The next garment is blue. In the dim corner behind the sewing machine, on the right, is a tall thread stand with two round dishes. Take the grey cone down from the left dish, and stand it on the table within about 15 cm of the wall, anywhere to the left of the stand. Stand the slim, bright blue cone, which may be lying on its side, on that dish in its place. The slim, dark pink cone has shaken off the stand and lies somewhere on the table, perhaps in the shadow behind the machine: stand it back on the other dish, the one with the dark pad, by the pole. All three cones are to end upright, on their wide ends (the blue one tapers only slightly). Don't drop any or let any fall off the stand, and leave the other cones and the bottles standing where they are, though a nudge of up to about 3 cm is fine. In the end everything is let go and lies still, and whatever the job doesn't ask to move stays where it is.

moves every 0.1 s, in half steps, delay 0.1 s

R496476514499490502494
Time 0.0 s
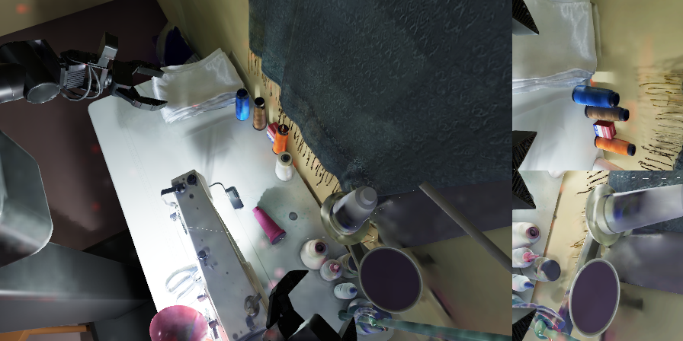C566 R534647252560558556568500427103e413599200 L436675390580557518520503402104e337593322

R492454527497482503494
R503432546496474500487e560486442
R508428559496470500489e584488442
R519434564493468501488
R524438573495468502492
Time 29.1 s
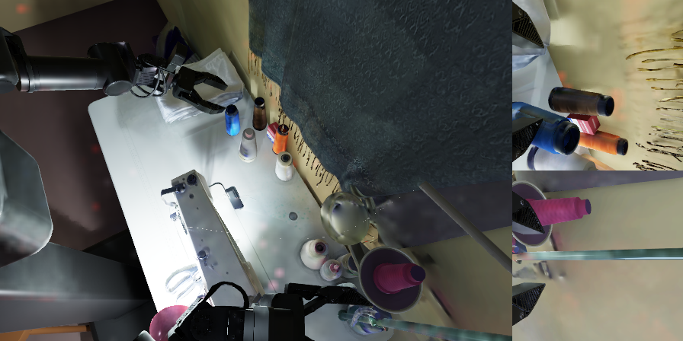C566 R542622237596528495495500400058e421586179 L477690394586550497496500400081e367606353

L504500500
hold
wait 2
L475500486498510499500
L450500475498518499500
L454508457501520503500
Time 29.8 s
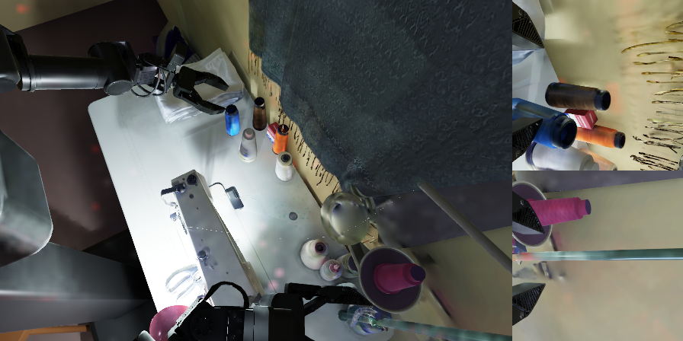C566 R542622237596528495495500400058e421586179 L476689392587549492491500400081e368606354

L474510437501520503500
L491504443500516500500
L510512465500510500500
L529518476
L542520480
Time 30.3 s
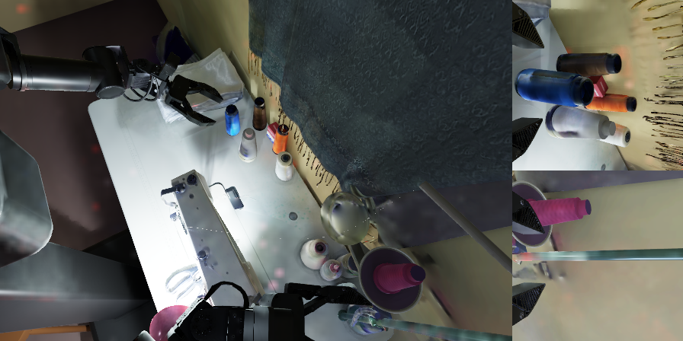C566 R542622237596528495495501400058e421586179 L472692381584550481478500402081e366606354

L546520486
L545522492498500499495
L547520493498500499495
L533508495501500498460
L516500499501500498460
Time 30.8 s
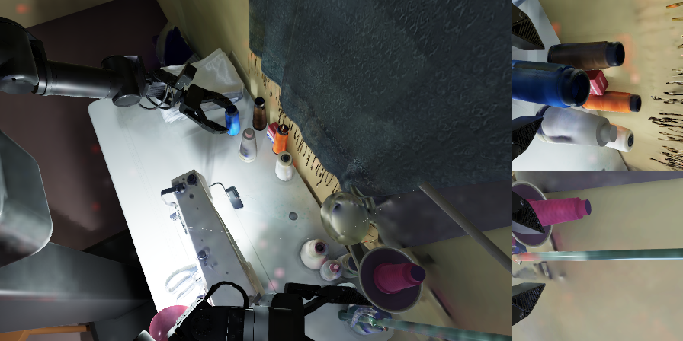C566 R542622237596528495495501400058e421586179 L482697377584550480478499403075e377608354

L502500501500500500460
L500500500500500500460
L500500500500500500460
L500500500500500500460
L500500500500500500460
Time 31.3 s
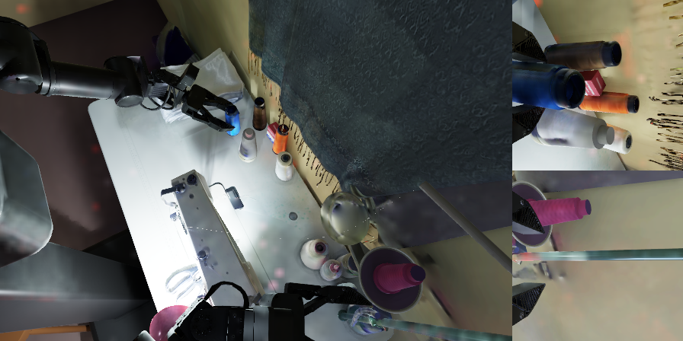C566 R542622237596528495495501400058e421586179 L483697378585550481478500403051e378608354

L500478500
L500456500
L497442503
L492444503
L493466501
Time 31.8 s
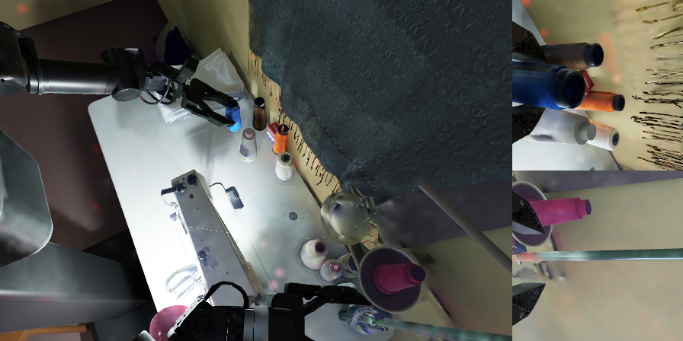C566 R542622237596528495495501400058e421586179 L484689377584550480478500403051e371607353

L495488502
L495502502
hold
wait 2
L496460500490498493490
L495420497480496486490
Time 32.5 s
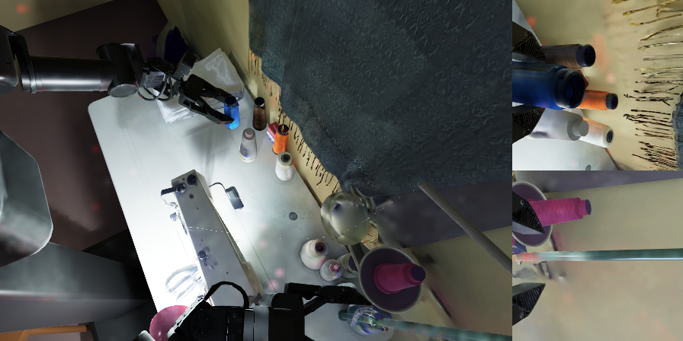C566 R542622237596528495495501400058e421586179 L483685377585549480478498403051e367606353

L499396493474496484490
L503390484472496485490
L518392471472498489490
L530396459472498494490
L544400448478500496490
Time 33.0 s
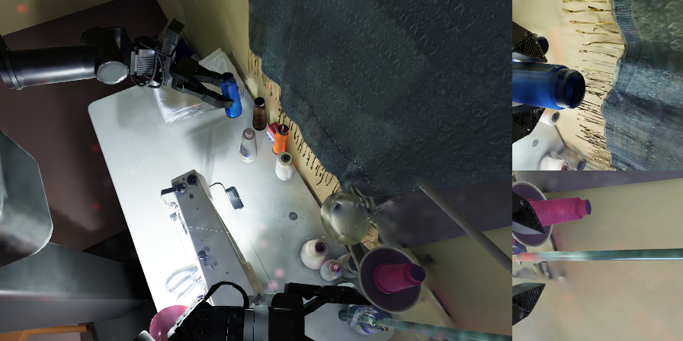C566 R542622237596528495495501400058e421586179 L486659373590533473480476405051e359604350

L553406443482500501490
L558412432485500504490
L563414426488500503490
L566418420491500505490
L565422418495502506490
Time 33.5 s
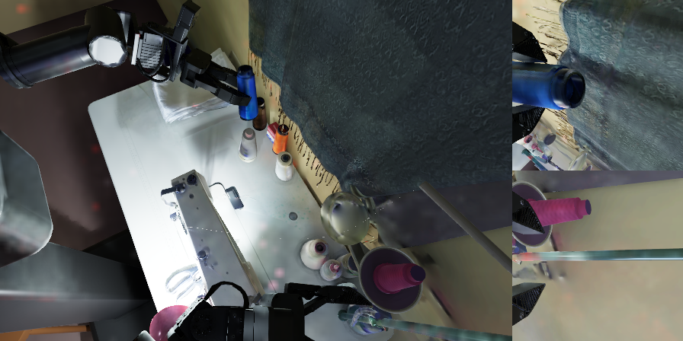C566 R542622237596528495495501400058e421586179 L498640358589534470484461409051e361606348

L558430423499502502490e547512504
L550442435503502499490e541508506
L539460439505504504490
L527468460
L531464457503502497490
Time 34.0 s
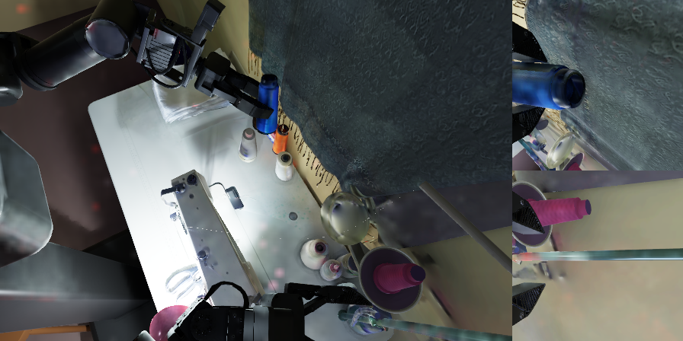C566 R542622237596528495495501400058e421586179 L509629341587539469485461409051e372609347

L533472449506500501490
L537462429505502503490e547506502
L529468452e534500516
L527474457508502497490
L532480451513500501490
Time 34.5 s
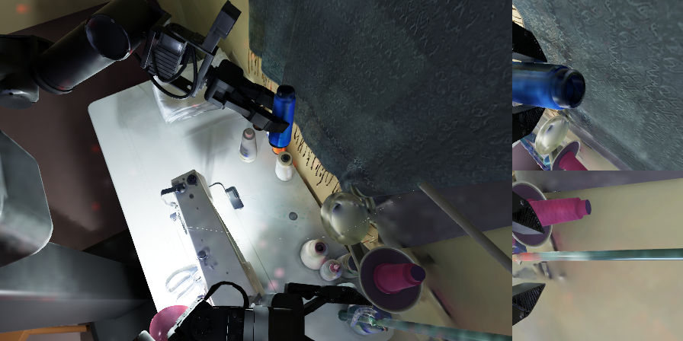C566 R542622237596528495495501400058e421586179 L515623330586542471486464408051e380610346

L536472426511504501490
L530468450506502496490e540498505
L527476451508502497490e535498510
L533490449513500500490
L539484430512502499490
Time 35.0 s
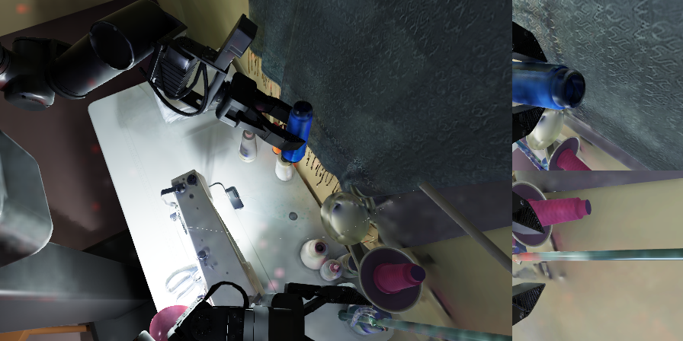C566 R542622237596528495495501400058e421586179 L522620317585546475487473404051e390610345

L529484447507502499490e541496502
L531486453510500498490e543492507
L541492455515498496490
L546490433515500496490
L534490452508500497490
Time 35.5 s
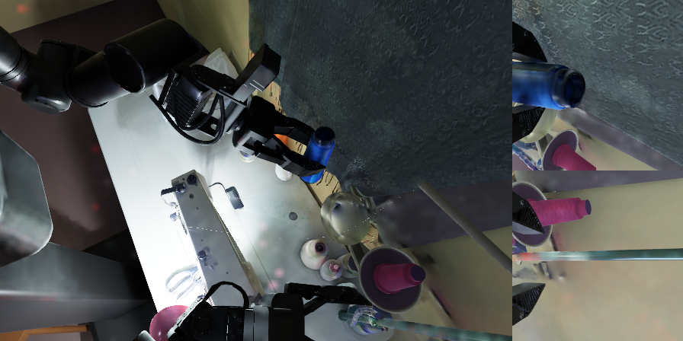C566 R542622237596528495495501400058e421586179 L530619305586548482488484402051e401609342

L535490452507498499490e552486498
L542496453512494499490e559482497
L543494445514498498490
L536492455510498498490
L522492473
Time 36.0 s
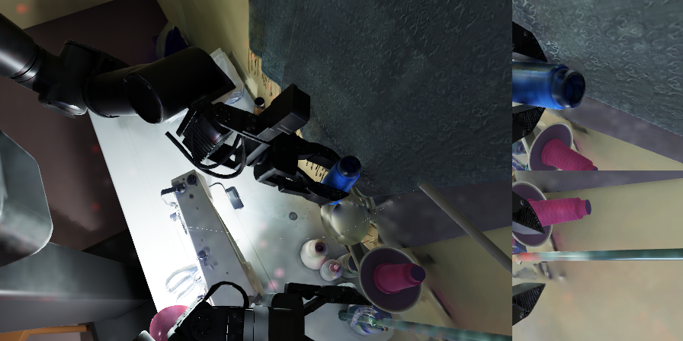C566 R542622237596528495495501400058e421586179 L539619293586549489491493401051e413606339

L519494482505498498490e539480520
L520496481506496501490e544476523
L521498483509498500490
L519494487505498498490
L514494484
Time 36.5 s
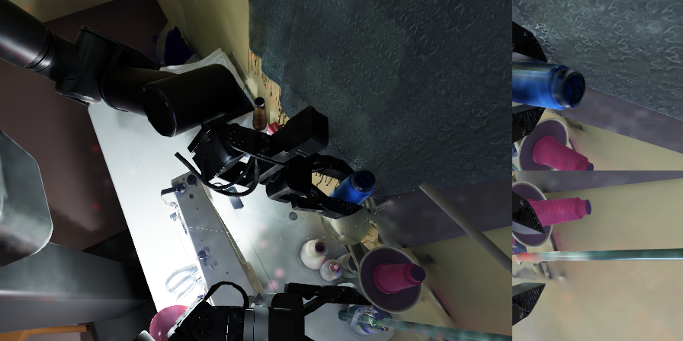C566 R542622237596528495495501400058e421586179 L543619288586550493494497400051e422601342

L513494486504500500490
L512494488e534476516
L515494487505498498490
L514496493
L509498495
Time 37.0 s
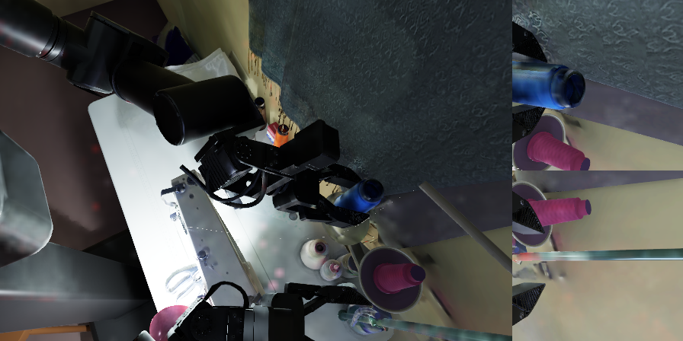C566 R542622237596528495495501400058e421586179 L545619285586551495495499400050e428597344

L503494497
L503496499
L503496499
L501496498
L501496498
hold
L502510496
L502520496
L499528497
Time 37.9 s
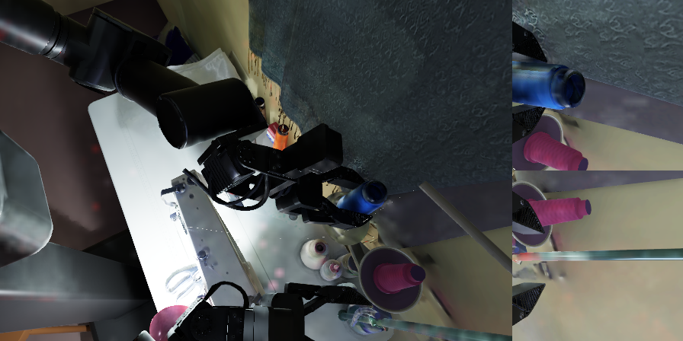C566 R542622237596528495495501400058e421586179 L547620285587550496495500400050e430596344

L497524497e507492514
L497520497e509488518
L503516508
L503516508
L500520504
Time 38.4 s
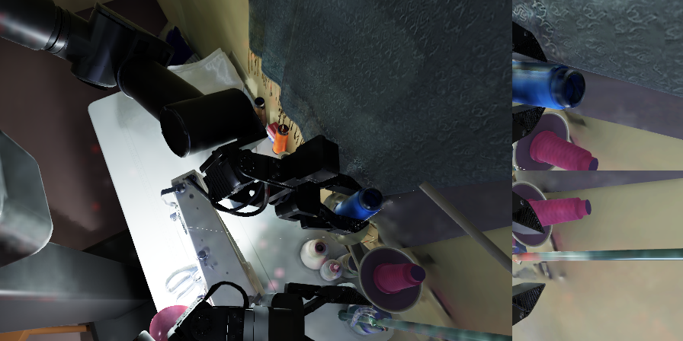C566 R542622237596528495495501400058e421586179 L547624283587550496495500400050e431595346

L499516502
L497512503e507492514
L497508501e507492514
L501504507
L501504507
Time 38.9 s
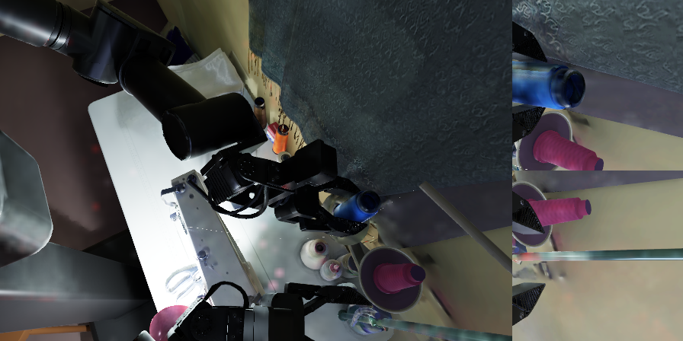C566 R542622237596528495495501400058e421586179 L546626283587550495495499400050e431594347

L499504506
L500504504
L498504504
L499502502
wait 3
L499502502500500500517
L499502502500500500517
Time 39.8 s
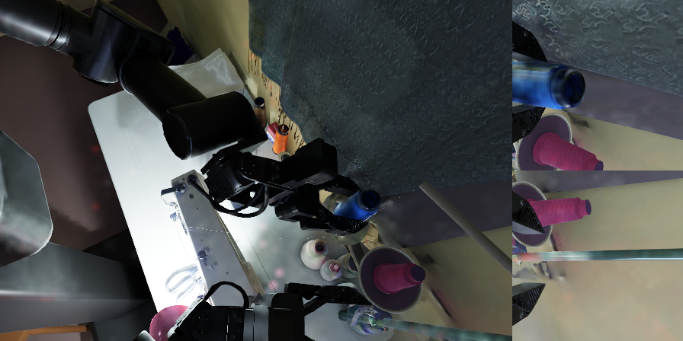C566 R542622237596528495495501400058e421586179 L547626284587550496495500400051e431594347

L500502500500500500515
L500498496500500500507
L500496496
L500496496
L502496496
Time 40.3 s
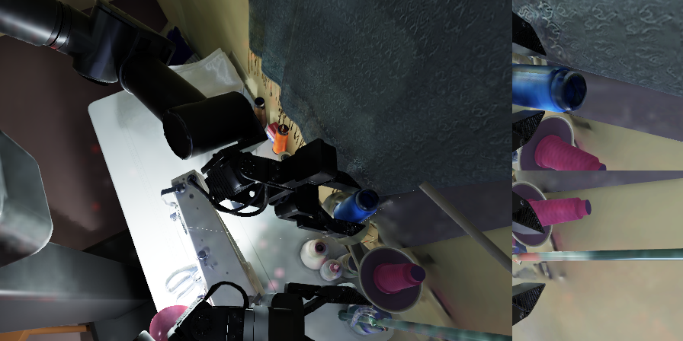C566 R542622237596528495495501400058e421586179 L546627284586550496496500400065e431594348

hold
L480486500
L462478502
L446468503
L438466506
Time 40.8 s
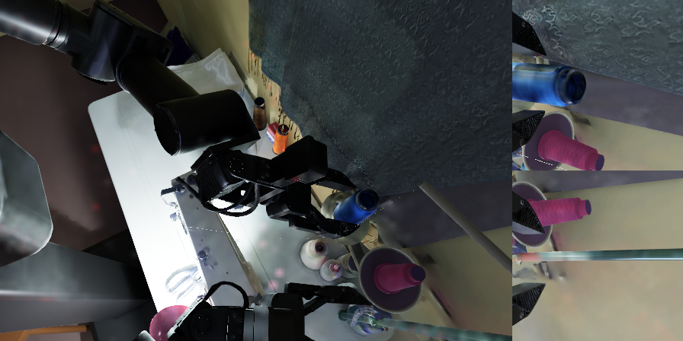C566 R542622237596528495495501400058e421586179 L542623284586550496495500400065e430594349

L436456505
L434452505e481500535
L445452505e490496531
L458456505
L479472503
